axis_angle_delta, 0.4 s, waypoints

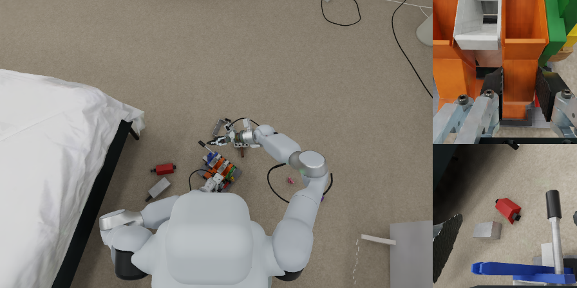R 522 25 213, 2 90 -43, 52 -37 -77, 100. L 355 -44 86, 54 -42 -73, -61 -80 1, 28. Camera 43 -14 1495, 34 0 -94, 1 -100 0

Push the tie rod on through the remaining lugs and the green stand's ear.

right position: 2.1 -2.8 -4.4; rotation: -0.91 -0.41 -0.04 4.6; gripper: 10.1
left position: 0.0 0.0 0.0; rotation: -0.94 0.11 0.32 0.1; gripper: 1.5
